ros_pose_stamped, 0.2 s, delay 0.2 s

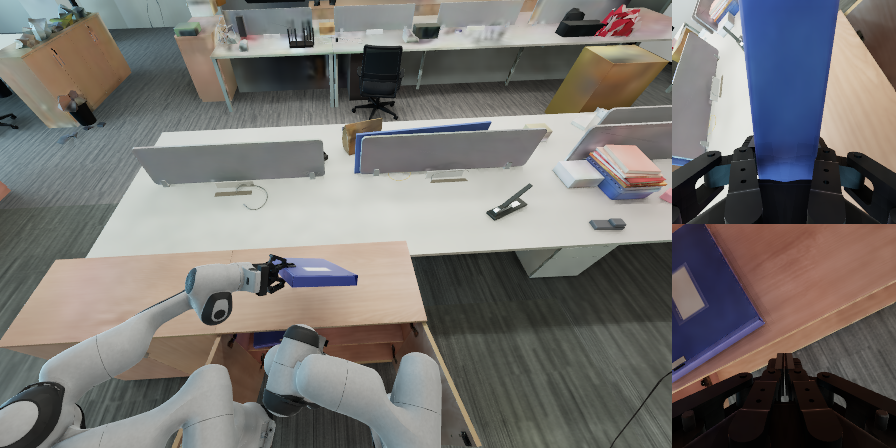R 302 43 157, 37 -2 -93, -42 -89 -15, 1. L 432 90 698, 35 -75 -57, -75 14 -65, 35. Camera -45 -65 1558, 62 -2 -78, -5 -100 -2
right_pose: {position: {x: 0.3023, y: 0.0433, z: 0.1570}, orientation: {x: -0.955, y: 0.228, z: -0.187, w: 0.035}}
right_gripper: {position: 0.0012}
left_pose: {position: {x: 0.4323, y: 0.0905, z: 0.6979}, orientation: {x: 0.466, y: -0.752, z: 0.462, w: 0.053}}
left_gripper: {position: 0.0351}

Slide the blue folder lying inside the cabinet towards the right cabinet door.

right_pose: {position: {x: 0.3552, y: 0.0659, z: 0.1234}, orientation: {x: -0.955, y: 0.180, z: -0.231, w: 0.048}}
right_gripper: {position: 0.0005}
left_pose: {position: {x: 0.4514, y: 0.1097, z: 0.6926}, orientation: {x: 0.471, y: -0.750, z: 0.461, w: 0.055}}
left_gripper: {position: 0.0000}
